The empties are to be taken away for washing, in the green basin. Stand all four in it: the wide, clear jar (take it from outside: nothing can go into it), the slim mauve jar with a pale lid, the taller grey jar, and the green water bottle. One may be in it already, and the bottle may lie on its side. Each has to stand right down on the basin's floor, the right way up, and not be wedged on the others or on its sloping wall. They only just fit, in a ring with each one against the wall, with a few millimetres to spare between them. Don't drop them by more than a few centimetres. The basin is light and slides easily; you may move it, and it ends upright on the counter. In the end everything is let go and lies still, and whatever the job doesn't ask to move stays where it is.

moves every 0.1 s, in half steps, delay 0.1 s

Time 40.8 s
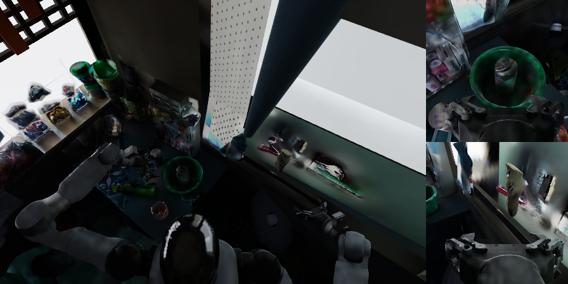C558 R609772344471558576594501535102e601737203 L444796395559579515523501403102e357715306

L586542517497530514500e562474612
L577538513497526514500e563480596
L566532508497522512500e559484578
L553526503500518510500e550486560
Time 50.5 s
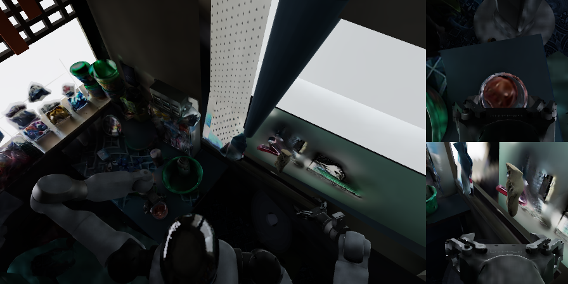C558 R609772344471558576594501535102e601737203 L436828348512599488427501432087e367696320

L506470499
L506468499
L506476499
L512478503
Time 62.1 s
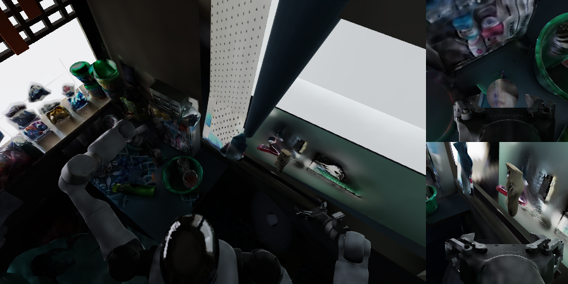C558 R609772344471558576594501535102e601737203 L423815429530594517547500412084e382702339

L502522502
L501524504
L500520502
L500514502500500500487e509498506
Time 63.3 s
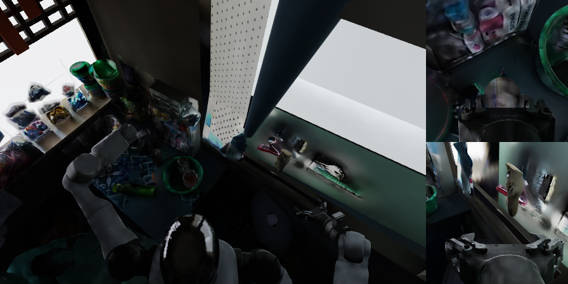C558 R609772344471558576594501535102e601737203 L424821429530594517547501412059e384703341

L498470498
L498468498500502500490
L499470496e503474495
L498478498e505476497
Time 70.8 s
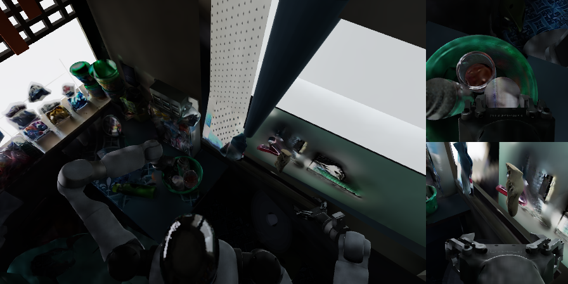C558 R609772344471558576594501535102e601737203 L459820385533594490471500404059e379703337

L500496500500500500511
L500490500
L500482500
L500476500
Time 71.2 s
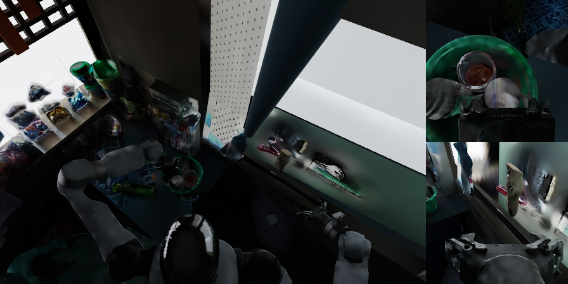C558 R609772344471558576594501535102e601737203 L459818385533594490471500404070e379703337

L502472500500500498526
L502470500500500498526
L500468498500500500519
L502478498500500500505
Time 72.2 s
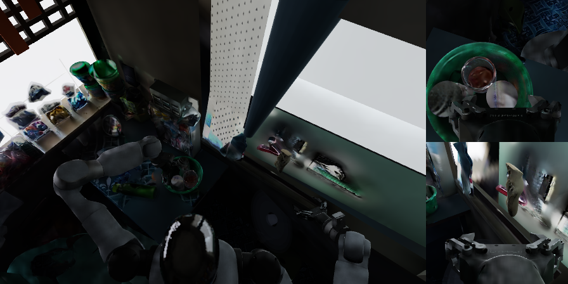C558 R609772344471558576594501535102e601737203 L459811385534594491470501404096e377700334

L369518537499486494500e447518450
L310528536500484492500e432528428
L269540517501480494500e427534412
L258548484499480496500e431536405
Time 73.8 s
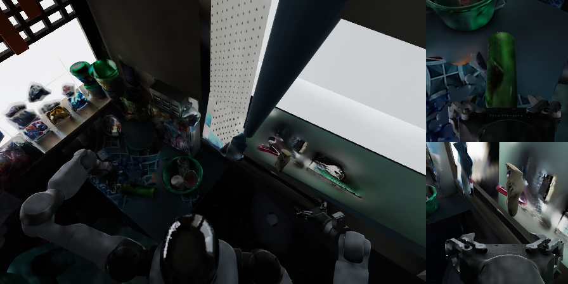C558 R609772344471558576594501535102e601737203 L388825380543590496488501401096e356711306

L498532498
L498532498498500502495
L498530498498500502495
L498530498
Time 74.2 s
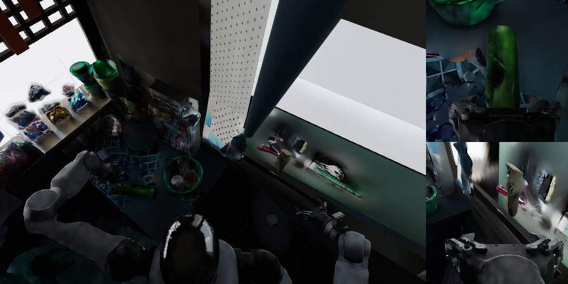C558 R609772344471558576594501535102e601737203 L388832380542591495487501401092e357712309

L499532496500500500495
L499532496
L499532496
L498528498498500500488
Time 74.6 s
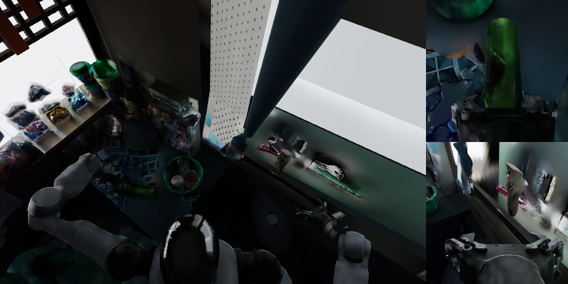C558 R609772344471558576594501535102e601737203 L388837380542591496487501401088e358713312

L498524498498500500489
L498514498500498500460
L500506498500498500460
L501502496500500500460
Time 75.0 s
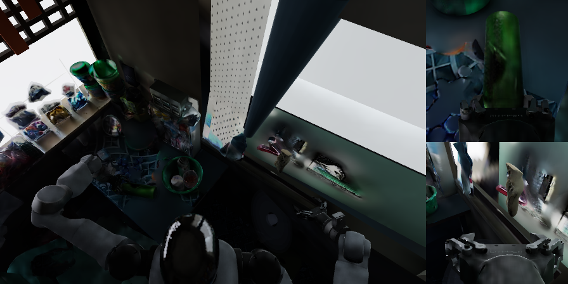C558 R609772344471558576594501535102e601737203 L388840380542591496487501401065e359714314

L500500498500500500460
L500490498498500500460
L501482496498500500460
L502474502
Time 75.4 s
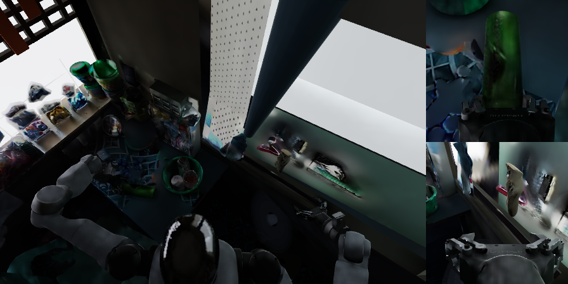C558 R609772344471558576594501535102e601737203 L388840380542591495487500401065e359714313

L503470503
L502468500
L504466501
L503466503
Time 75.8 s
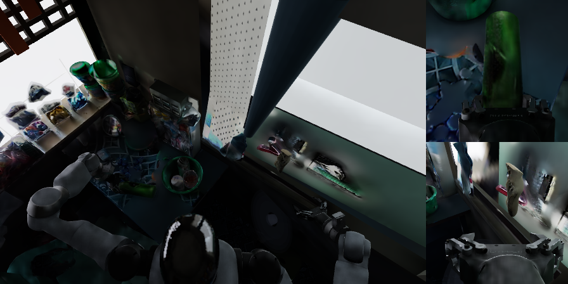C558 R609772344471558576594501535102e601737203 L387834379542591494487500401065e358713311

L505472503
L503474503
L504472501
L503468503
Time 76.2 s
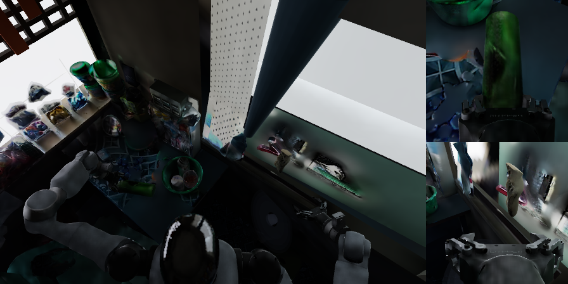C558 R609772344471558576594501535102e601737203 L387829379542591494487500401065e357712308

L503466505
L503466503
L503466503
L505466503
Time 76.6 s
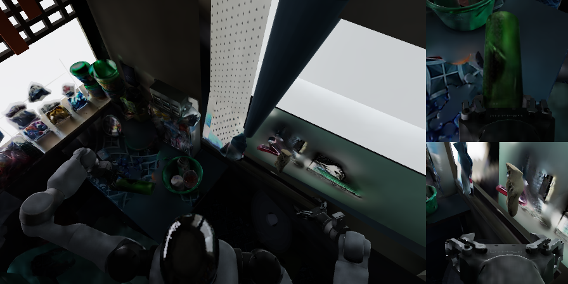C558 R609772344471558576594501535102e601737203 L387822379542591494487500401065e356711305

L503472503
L503472503
L503470503
L505466505
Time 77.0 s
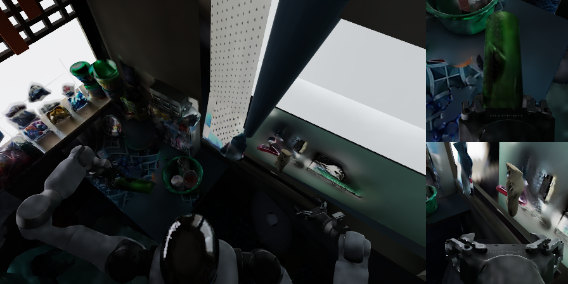C558 R609772344471558576594501535102e601737203 L388817379542591494487500401065e355710303

L505466505
L503468503
L503468503
L503466503e500484492
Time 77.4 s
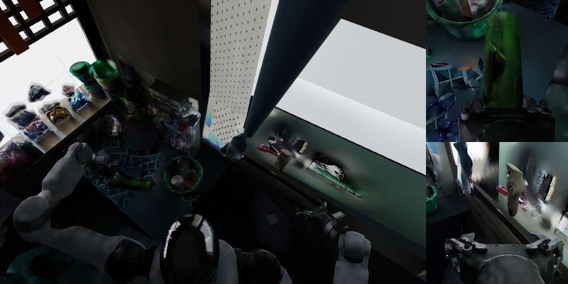C558 R609772344471558576594501535102e601737203 L388812380542591494487500401065e354710301

L503472503e501482494
L507474508504502501490
L510474510506504501490
L512470513506504501490
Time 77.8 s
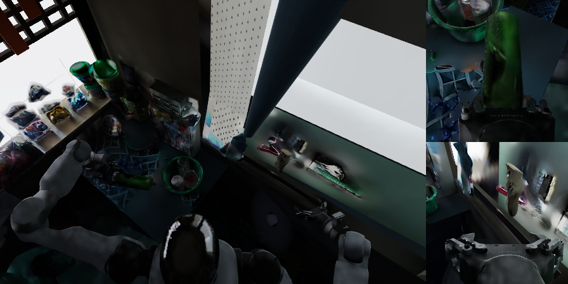C558 R609772344471558576594501535102e601737203 L388806381541591496486502401065e354707300

L512470513505504503490
L511472515505506503490e505478503
L510482508e505480505
L505492505
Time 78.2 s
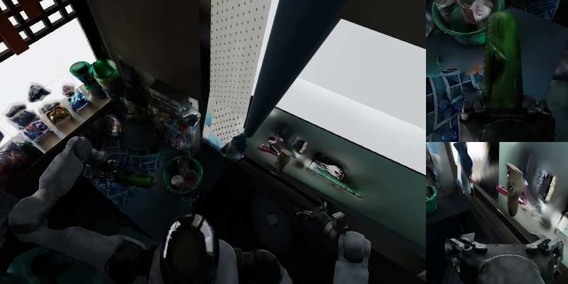C558 R609772344471558576594501535102e601737203 L389802383539592497483504402065e355706300

L504498501
L504496501
L503496503
L503496503
L504498501
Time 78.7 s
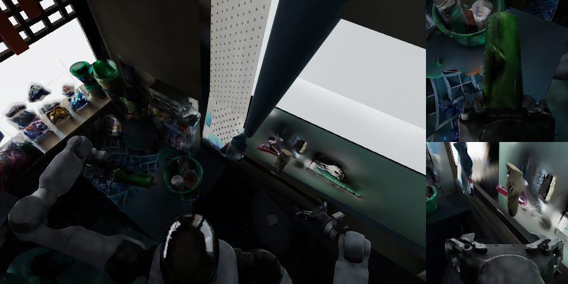C558 R609772344471558576594501535102e601737203 L390801383539592497483504402065e355704300

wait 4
L500500502e498500498
L495506505503500507490e500498500
L486514509505502513490e502492502
L481520514508506520490e505486505
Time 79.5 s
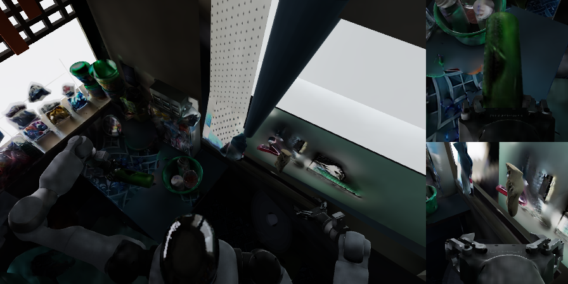C558 R609772344471558576594501535102e601737203 L389802384537593499483506402065e355704300

L476522524512510527490e506482510
L473522531516512532490e508480510
L472516537519514535490e510476510
L467508546524518538490e510472510
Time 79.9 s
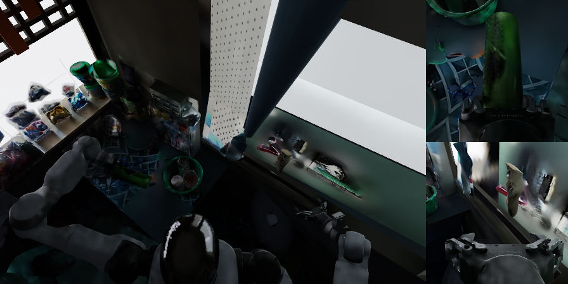C558 R609772344471558576594501535102e601737203 L382806391514599509473513405065e357700302

L469498557528524541490e512468509
L478486565532530542490e514466511
L490472574536534541490e514464509
L508458577539540539490e517462506
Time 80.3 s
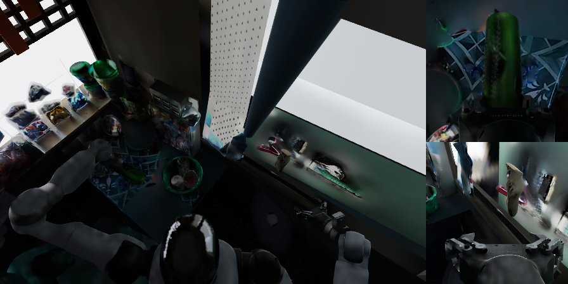C558 R609772344471558576594501535102e601737203 L377804404492595529453522414065e359694304

L528446580541546538490e517460506
L551436575542550534490e518460504
L576432564540554531490e518460502
L600430550539558529490e520460500
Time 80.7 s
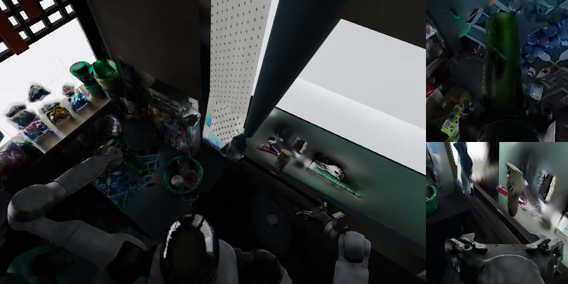C558 R609772344471558576594501535102e601737203 L385790422485575564419527448065e363685305

L620432532536560524490e521460498
L635436511532562521490e519462496
L643442492529562519490e520464494
L643452472524560513490e518466492
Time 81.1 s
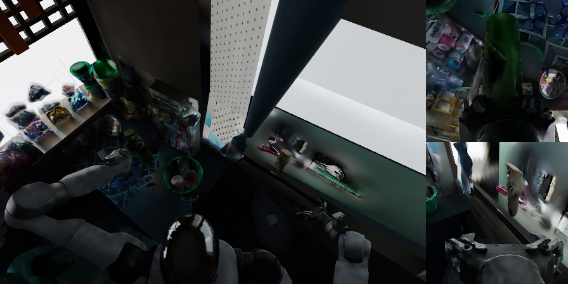C558 R609772344471558576594501535102e601737203 L408778427504558581403521489065e366679304

L639462454520558511490e518468492
L629470442518554510490e516470493
L614478437515548507490e516476493
L598482437511540506490e511480494
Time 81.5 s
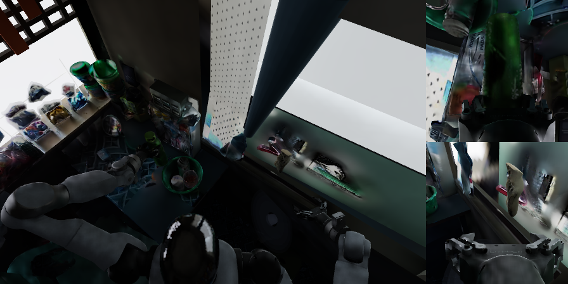C558 R609772344471558576594501535102e601737203 L439770416537547580407512536065e370672303

L575488445509532504490e510484494
L556490457507524504490e509488496
L530496474503514503490e505492497
L514494491502506500490e502496498
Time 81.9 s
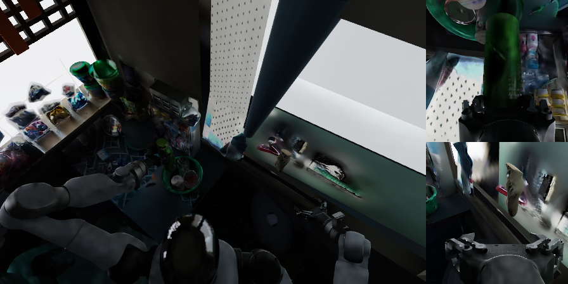C558 R609772344471558576594501535102e601737203 L450769407548545575414508551065e372670302

L502496500
L500496502
L500496502
L500496502
L500496502
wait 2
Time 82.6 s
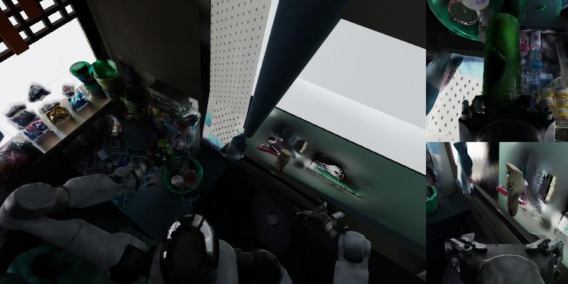C558 R609772344471558576594501535102e601737203 L451768406549545574415508552065e372669302

hold
L502512502
L504524501496500501490
L500522500
L500520502e488520508
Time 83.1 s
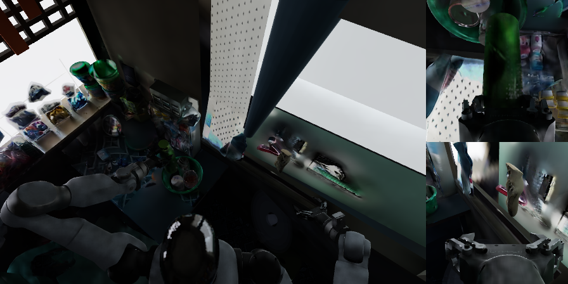C558 R609772344471558576594501535102e601737203 L451771406549546574415508552065e372671304

L500528502e483530513
L498528500
L500524500
L500526502
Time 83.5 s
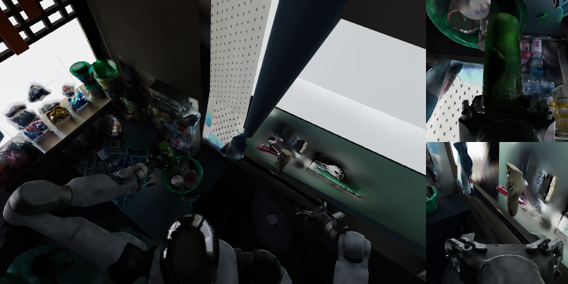C558 R609772344471558576594501535102e601737203 L451776407549546574415508552065e370675306

L498528500e483532511
L498528500e480538506
L502528500
L502532500
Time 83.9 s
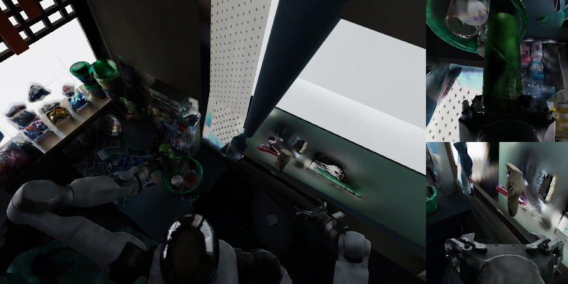C558 R609772344471558576594501535102e601737203 L451781406549547573415508552065e368679308

L500520502
L500520502e484532501
L502524502e481540502
L500532498
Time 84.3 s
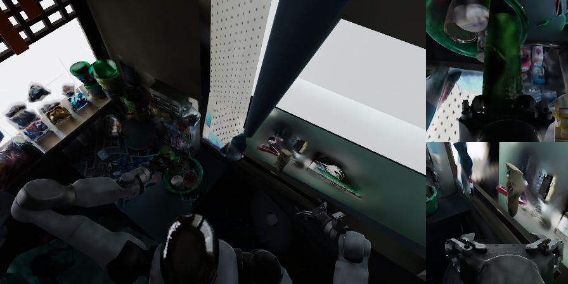C558 R609772344471558576594501535102e601737203 L452786407549546573415508552065e367684311

L500522500
L500520500
L502524502e489532506
L500532500e485540505
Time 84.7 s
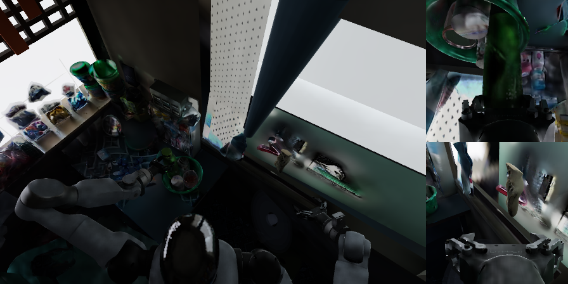C558 R609772344471558576594501535102e601737203 L452791406550546573415508552065e366689313

L498520500
L500520500
L502524500
L500532500e492534508
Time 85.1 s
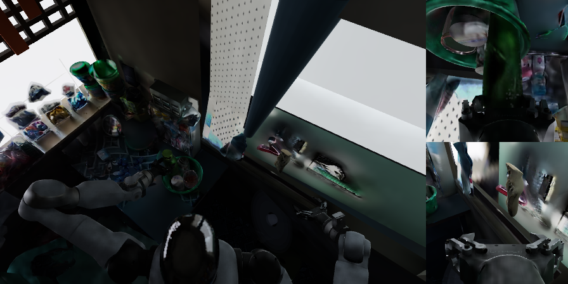C558 R609772344471558576594501535102e601737203 L452795406549546574415508552065e364693314

L500522500e486534497
L500520502
L502524500
L500524500
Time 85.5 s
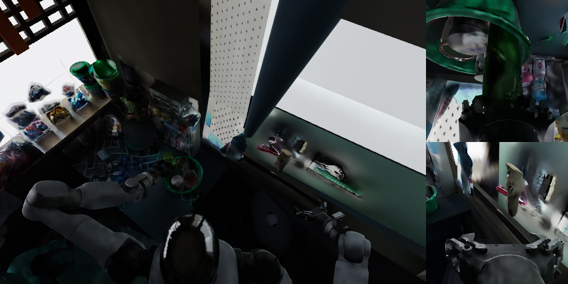C558 R609772344471558576594501535102e601737203 L453800406549546574415508552065e363698316

L500520500e490528498
L500516500e487530493
L498514500
L500508500500500500520
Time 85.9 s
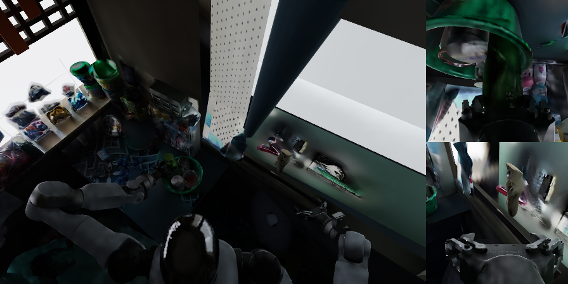C558 R609772344471558576594501535102e601737203 L453803406550546573415508552065e363702316

L498504502500500500520
L495498497500500500518e484516478
L493500486498500500506e478518469
L489498477
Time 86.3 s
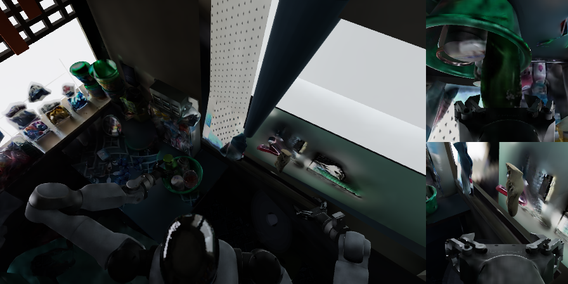C558 R609772344471558576594501535102e601737203 L452802406550545574415508552084e361704313

L488494473
L486494472
L488496473
L488494471
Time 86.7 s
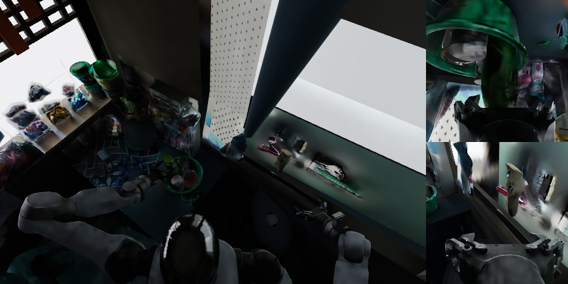C558 R609772344471558576594501535102e601737203 L450800403550545574415508552084e357705306

L486494470
L488494471
L488494473
L488492473
